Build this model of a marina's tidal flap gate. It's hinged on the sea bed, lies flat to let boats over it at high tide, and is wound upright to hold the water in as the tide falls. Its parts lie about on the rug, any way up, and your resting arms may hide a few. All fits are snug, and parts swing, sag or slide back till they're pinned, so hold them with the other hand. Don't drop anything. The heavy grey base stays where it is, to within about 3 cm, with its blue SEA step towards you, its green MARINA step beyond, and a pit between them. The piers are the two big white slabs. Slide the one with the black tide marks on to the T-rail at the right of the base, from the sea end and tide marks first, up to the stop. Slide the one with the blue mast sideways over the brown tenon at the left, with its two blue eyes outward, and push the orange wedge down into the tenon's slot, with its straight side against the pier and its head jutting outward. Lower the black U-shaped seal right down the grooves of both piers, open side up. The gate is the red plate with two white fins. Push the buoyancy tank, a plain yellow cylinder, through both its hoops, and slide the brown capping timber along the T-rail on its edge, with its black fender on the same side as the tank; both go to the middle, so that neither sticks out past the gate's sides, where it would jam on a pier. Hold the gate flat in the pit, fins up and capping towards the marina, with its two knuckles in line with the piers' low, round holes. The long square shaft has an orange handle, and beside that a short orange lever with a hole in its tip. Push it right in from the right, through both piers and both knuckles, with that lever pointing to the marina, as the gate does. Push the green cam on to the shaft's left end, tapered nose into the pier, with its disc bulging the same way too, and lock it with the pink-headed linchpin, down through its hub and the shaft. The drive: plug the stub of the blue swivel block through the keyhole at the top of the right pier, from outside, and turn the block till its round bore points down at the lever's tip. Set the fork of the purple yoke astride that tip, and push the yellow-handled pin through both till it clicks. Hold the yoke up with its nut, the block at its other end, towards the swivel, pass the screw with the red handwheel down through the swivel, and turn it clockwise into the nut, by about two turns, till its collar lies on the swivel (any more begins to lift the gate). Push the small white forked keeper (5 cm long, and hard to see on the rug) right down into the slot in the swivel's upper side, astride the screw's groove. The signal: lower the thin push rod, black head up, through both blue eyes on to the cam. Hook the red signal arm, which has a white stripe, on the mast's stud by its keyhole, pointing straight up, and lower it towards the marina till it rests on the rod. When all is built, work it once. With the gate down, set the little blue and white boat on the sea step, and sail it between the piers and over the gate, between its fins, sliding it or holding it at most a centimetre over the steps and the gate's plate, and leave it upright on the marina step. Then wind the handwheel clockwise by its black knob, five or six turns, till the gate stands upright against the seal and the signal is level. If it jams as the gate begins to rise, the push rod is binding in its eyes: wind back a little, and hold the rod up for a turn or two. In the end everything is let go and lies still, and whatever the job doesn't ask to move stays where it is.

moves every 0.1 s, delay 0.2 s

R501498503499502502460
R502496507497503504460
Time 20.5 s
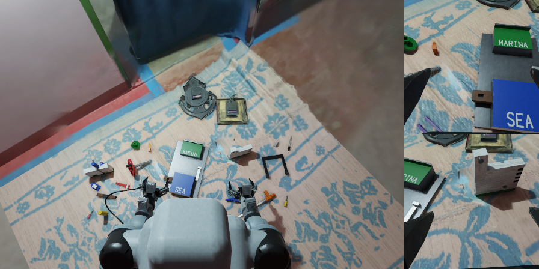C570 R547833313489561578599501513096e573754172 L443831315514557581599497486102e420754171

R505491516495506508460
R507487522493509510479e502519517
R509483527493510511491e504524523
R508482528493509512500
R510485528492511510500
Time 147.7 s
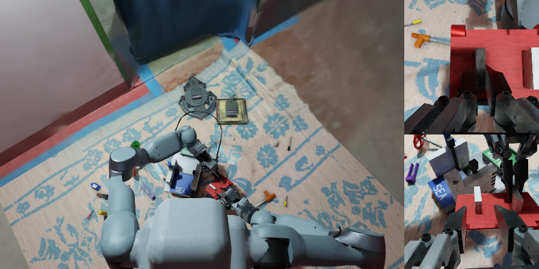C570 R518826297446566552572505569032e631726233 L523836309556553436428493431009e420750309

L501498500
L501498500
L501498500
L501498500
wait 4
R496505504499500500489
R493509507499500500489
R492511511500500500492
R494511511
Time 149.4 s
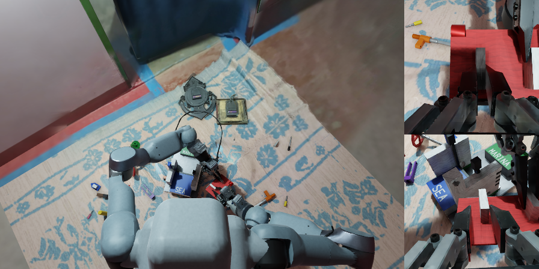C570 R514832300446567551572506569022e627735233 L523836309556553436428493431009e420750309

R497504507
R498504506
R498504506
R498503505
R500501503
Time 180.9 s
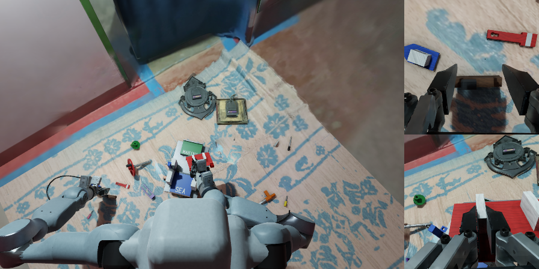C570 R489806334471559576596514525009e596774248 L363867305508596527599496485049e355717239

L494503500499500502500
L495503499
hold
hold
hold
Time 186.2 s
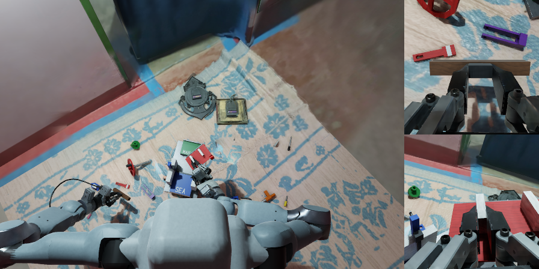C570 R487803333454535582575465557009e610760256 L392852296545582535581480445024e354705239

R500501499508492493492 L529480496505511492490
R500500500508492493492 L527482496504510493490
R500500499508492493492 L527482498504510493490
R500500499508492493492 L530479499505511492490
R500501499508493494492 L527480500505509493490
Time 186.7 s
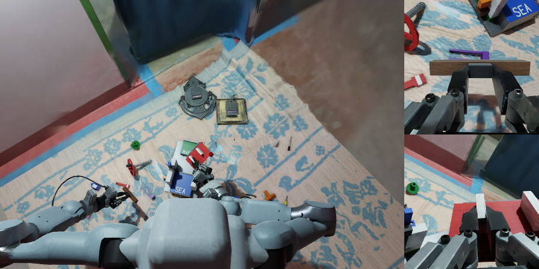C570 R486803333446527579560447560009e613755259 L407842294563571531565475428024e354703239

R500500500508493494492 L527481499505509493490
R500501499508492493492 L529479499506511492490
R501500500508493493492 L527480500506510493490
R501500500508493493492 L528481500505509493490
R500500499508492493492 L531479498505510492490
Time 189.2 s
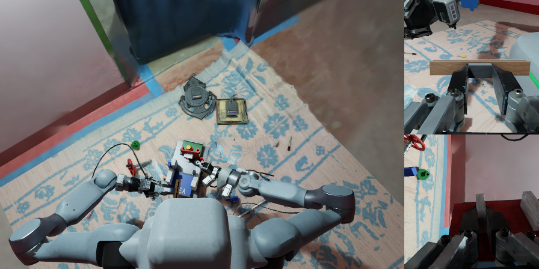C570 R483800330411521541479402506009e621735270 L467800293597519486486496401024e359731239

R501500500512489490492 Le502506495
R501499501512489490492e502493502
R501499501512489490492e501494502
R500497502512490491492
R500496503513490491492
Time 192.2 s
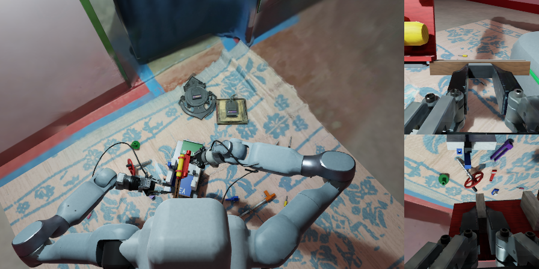C570 R481798327434575506486496401009e612712295 L467800293597520486486496401024e360735237

L498499499499500496490
L498499499499500495490
L498499499499500495490
L499500500500500497490
hold
hold
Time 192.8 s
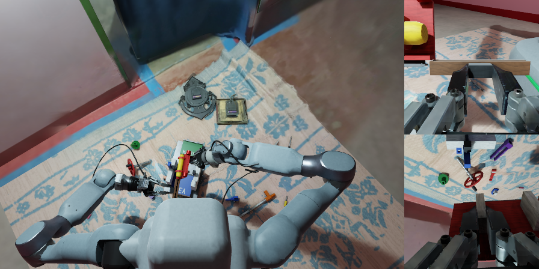C570 R481798327434575506486495401009e612712295 L466800293598513485486496401024e361737237

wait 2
L501499501
L501498502500500499490
L501498503
L501498504
L501499505
L501499506
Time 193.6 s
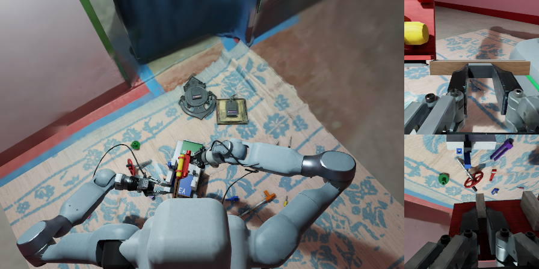C570 R481798327434575506486495401009e612712295 L466800293598512485485496401024e362738237

L501498506
L501498506
L502499508
L503499510
L503499511
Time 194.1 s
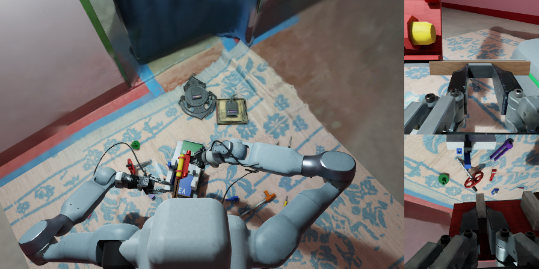C570 R481798327434575506485496401009e612712295 L466800295598512485485495401024e362740238

R499499498 L502498513
R498499496 L502498515
R497499494 L502498516
R496499492 L502498517
R495498491498498501492 L502497517
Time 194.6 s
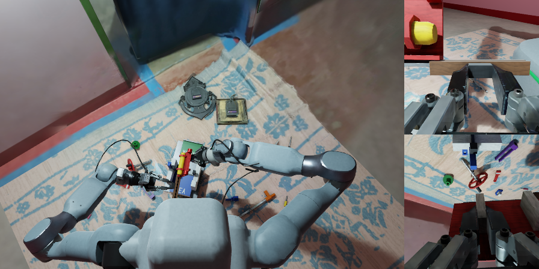C570 R483798330435575509484498401009e613712295 L467801299598512483483495402024e364744240

R495498489497498501492 L502497518
R494499487497497501492 L502497520500497499490
R493499485497497501492 L502497521500497499490e501501511
R492498483497497502492 L502497522501497499490e501499512
R491498481497497502492 L501497524501496500490
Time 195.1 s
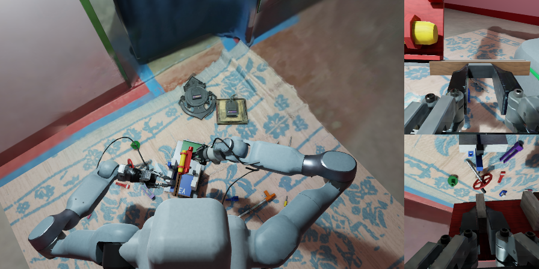C570 R484798332436576511482499402009e613712295 L468801301598512481482494402024e365746242

R490498480496496502492 L500500500500500500490
R489498478496496502492 L500500500
R489498479496496502492 L501500504
R490497484497497502492 L501499508
R490497484497497503492 L501499508
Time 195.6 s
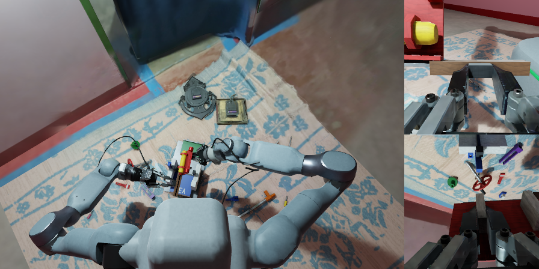C570 R484799332436577510483499401009e613712295 L468801301597512479479494402024e365745245

R490497484497497503492 L501499508
R491496484497497502492 L500498507
R491496484497497502492 L500497505500497500490
R491496484497497502492 L500496502501496500490
R491497485497497502492 L499496500501495500490
R492497487498498502492 L499496498501495500490
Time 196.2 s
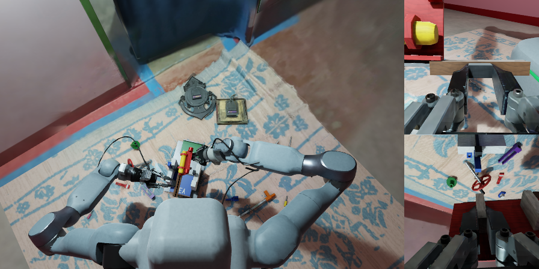C570 R484799331436576509483498401009e612712295 L468801300597512480481494402024e365744244

R493498489498498502492 L499496498501496500490
R495498490 L500497500
R496498492 L500496500501497500490
R496499494 L499496499501497500490e495488498
R497499494 L499496498
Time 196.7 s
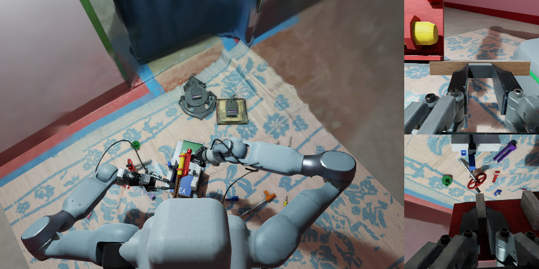C570 R482798329435575507485496401009e612712295 L467800297598513485485495401024e362739241

R498500495 L500497498500498500490
R499500497 L500497498
R499500497 L501498499
L501498501
L501498501
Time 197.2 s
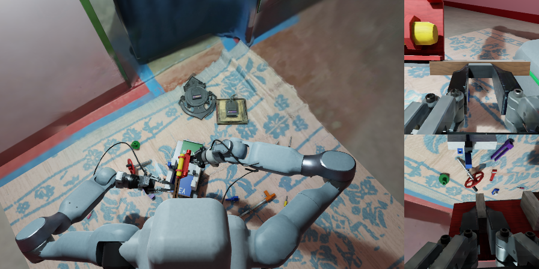C570 R481798327434575506486495401009e612712295 L467799296598513487488495401024e361736240

L501498501
L501498501
L501498501
L501498502
L501499502
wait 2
L500499501
L500499501
L501499502
L501499502
L500499502
L500498502
L500498502
L500499502
L500499502
L500498502
L500498502
L500499502
L500499502
L500498502
L500498502
L499498501501500501490
L498497499501501501490
L499497501
L500498502
R502501501 L500498504
R502501501 L501498506
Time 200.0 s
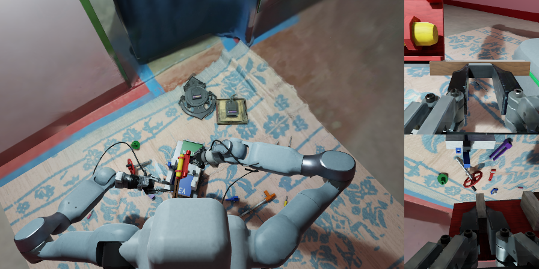C570 R481797327434575506486495401009e612712295 L466799295598514486487495401024e360735240

L501498508
L500498509
L500498510
L501498512
R500500498 L501498513
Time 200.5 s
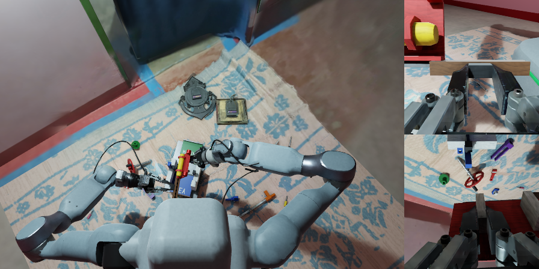C570 R481798328434575507485496401009e612712295 L467799297598514485485495401024e361737241

R499500496 L501498514
R498500495 L501498514
R497500493 L501497515
R497500492 L501497516
R497500491 L501497517
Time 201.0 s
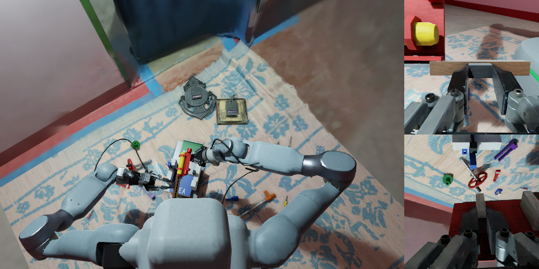C570 R482798330435575508484497401009e612712295 L467800299598515484484495401024e362739242

R496500489 L501497518
R495500488498498501492 L501497519502497500490
R495500486498498501492 L501497520502497500490
R494499485497497501492 L502496521501497499490
R493499483497497501492 L501496522501497499490
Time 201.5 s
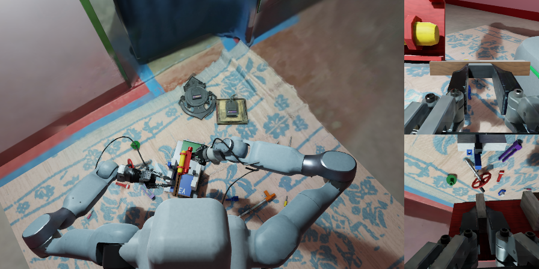C570 R483798332435576510483499402009e613712295 L468800301597515483483495402024e363741243

R492499482496497501492 L501496523501496499490
R491499480496496502492 L500500500500500500490
R491500478496496502492 L500500500
R491500480496497502492 L500500504
R495498493 L500500504
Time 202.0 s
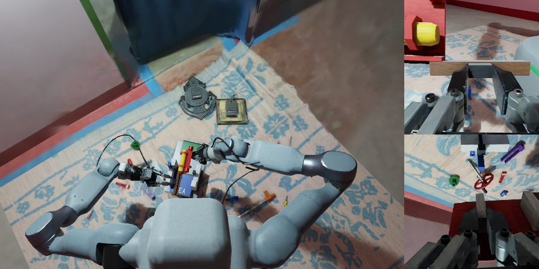C570 R483798329435576507485497401009e613712295 L468800302597515481482495402024e364743245

R496498494 L500499504
R496498496 L500499503
R496498497 L500499503
R497498497 L499497502501497499490
R497498497 L498495501502495499490
R498499498 L498496501501497499490
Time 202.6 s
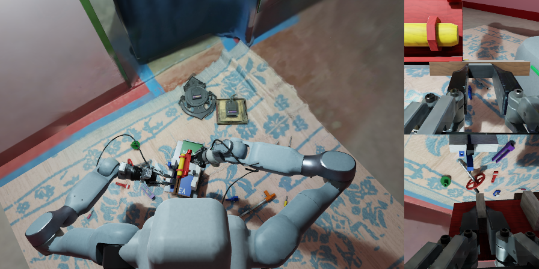C570 R482798327434575506485495401009e612712295 L468800303598515485485496401024e364742244

L499498505
L500498510
L501498513
L501498514
L501498514
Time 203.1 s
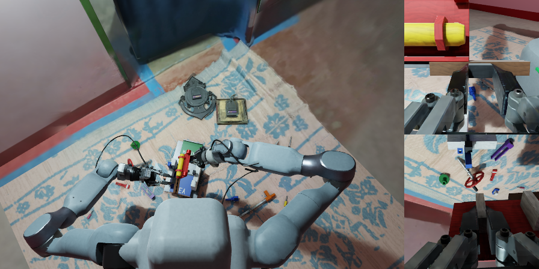C570 R481798327434575506485495401009e612712295 L468800305598514485486496401024e364742244

L501498514
L500498510
L500498510e500498507
L501498512e500499508
L501499513
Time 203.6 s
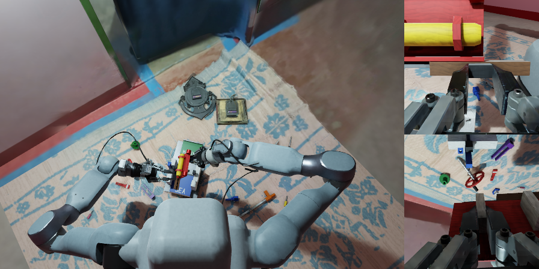C570 R481798328434575506485495401009e612712295 L468800309598514485486496401024e365745247

L501499514
L501498514
L500498512
L500498512
L500498514e501499510
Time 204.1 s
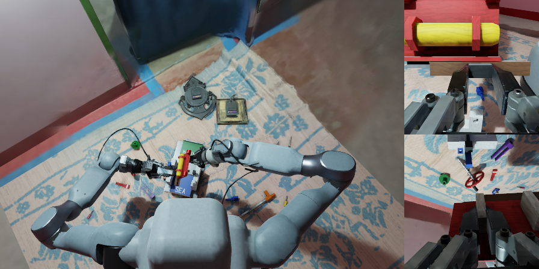C570 R481798328434575506485495401009e612712295 L469800313598514485486496401024e366746250

L501499514e501498511
L501499513
L500499511
L499498508
L499498509
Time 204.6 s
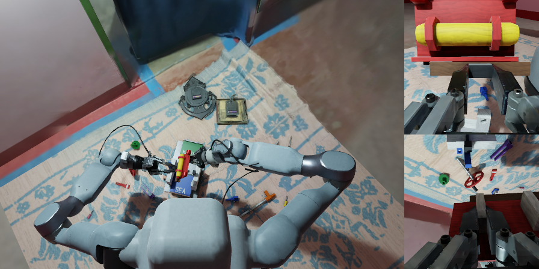C570 R481798327434575506485495401009e612712295 L470800318598514485486496401024e368747254

L500498510
L500498511e500497509
L500498508e498494508
L499498506
L499498504
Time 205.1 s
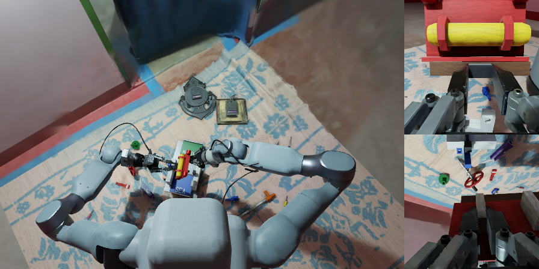C570 R481798327434575506485495401009e612712295 L470800320598514485486496401024e368747256

L499498504
L499498504
L499498504
L499498504
L499498504
L499498504
L499498503
L499498503
L500498504
L500499504
L500499505
L501499505
L500499504
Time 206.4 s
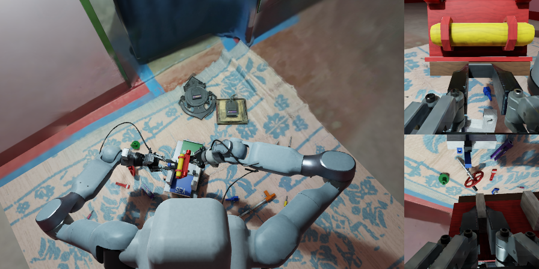C570 R481798327434575506485495401009e612712295 L470800321598514486486496401024e368746257

L500499503e498495503
L500498503e498495503
L500498503
L500498503
L500498503
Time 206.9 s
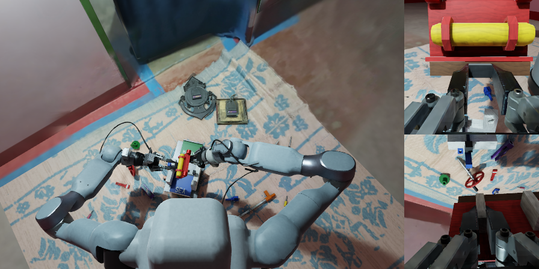C570 R481798328434575506485495401009e612712295 L470800321598514486486496401024e368746258

L500498503
L500498502
L500499502500499500514
L500499502500499500512
L500499501500500500509
R497495503 L500504494
R497494504 L500504493
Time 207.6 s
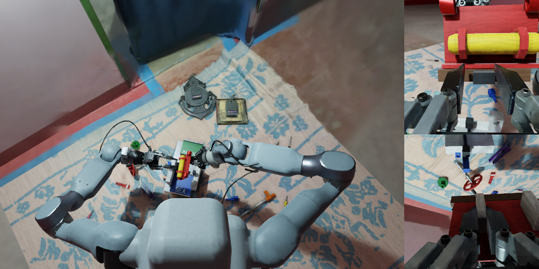C570 R482799326435576505486494401009e612712295 L470799324598513488489497401034e368745258

R498495504 L500505492
R499496504 L500505492
R499496504 L496504493
R499496504 L492504493
R499496504 L484503495
R499496505 L481503496
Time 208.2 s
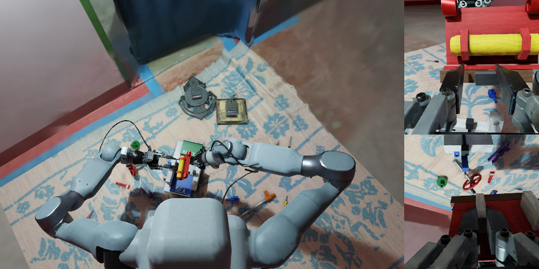C570 R482799326435576505486494401009e612712295 L469798324598513488488497401034e367745258

R499497504 L485504497
R499499502 L488504496
R500499502 L488504495
R500499502 L488504495e496492502
L491504495e496492503
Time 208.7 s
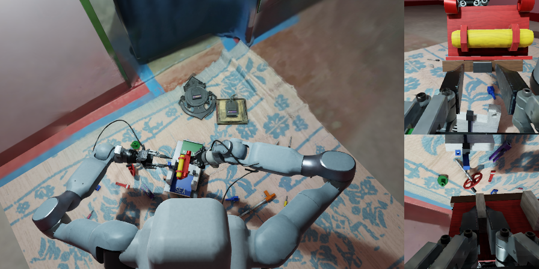C570 R481798326434575505486494401009e612712295 L461797325598513488488497401034e366743258

L492506494
L495506493
L494505493
L493505493
L493505494
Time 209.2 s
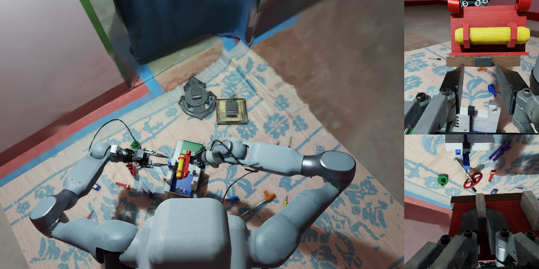C570 R481798326434575505486495401009e612712295 L458796326598513488488497401034e365741259

L496505494
L498505493
L499505493
L499505493
L499505493
L499505493
L499505493
L499505494
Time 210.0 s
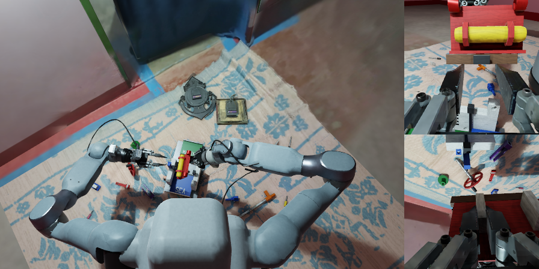C570 R481798327434575506486495401009e612712295 L457797326598513488488497401034e365741259

L500503496
L500502497
L500502498
L500502498
L500502498
L500501498
L500501498
L500501498
L500501498
L500501498
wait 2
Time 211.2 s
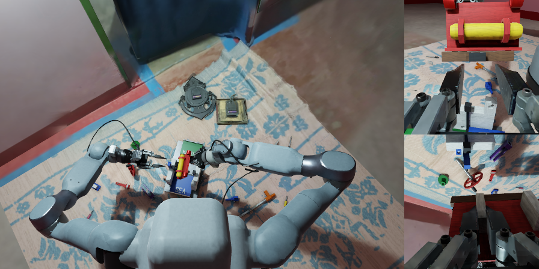C570 R481798327434575506486495401009e612712295 L457798325598514487487496401034e365741258

hold
R500500500498501501492
R499501501496503502492
R499502502491506505492
R499502501488509507492
R501503504486510507492
R500503503485510507492e501504497
